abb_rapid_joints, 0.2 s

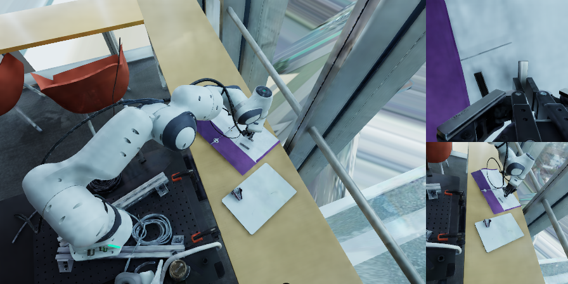R joints 32 75 -17 -59 24 131 86, 692 274 37, -2 2 -100, 97 26 -1, 10. Camera 290 -291 1107, 17 48 -86, 94 -33 0
MoveAbsJ [31.7,75.3,-17.0,-59.3,23.8,130.7,85.9], vmax, fine, tool0;
g_MoveTo 10.3;

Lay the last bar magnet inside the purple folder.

MoveAbsJ [30.8,81.2,-18.1,-50.4,22.6,128.2,88.6], vmax, fine, tool0;
g_MoveTo 0.0;
